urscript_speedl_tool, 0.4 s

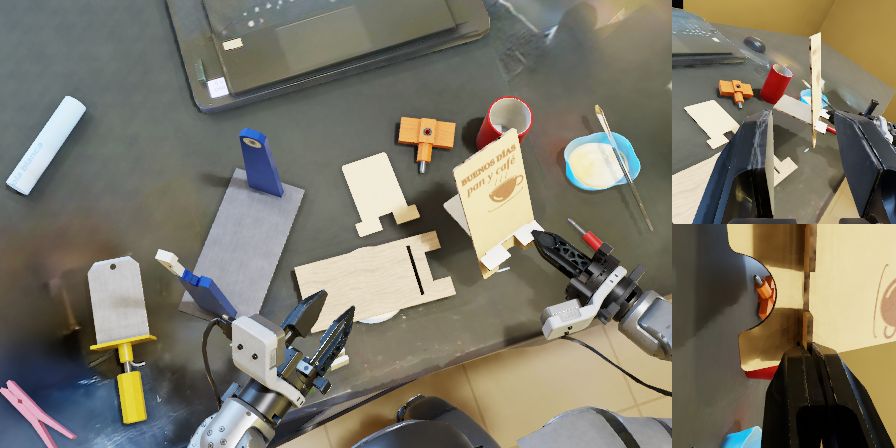R 248 893 264, -72 15 68, -9 -99 13, 3. L -3 774 155, 58 8 81, 76 -43 -49, 34. Camera 979, 0 95 30, 100 0 0

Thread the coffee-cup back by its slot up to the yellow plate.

speedl(in_tool([0.095, 0.068, 0.072, -0.07, 0.35, -0.07]), a=5) # right
rq_move(255) # right
speedl(in_tool([0.000, 0.000, 0.017, 0.00, 0.00, 0.00]), a=5) # left
rq_move(149) # left
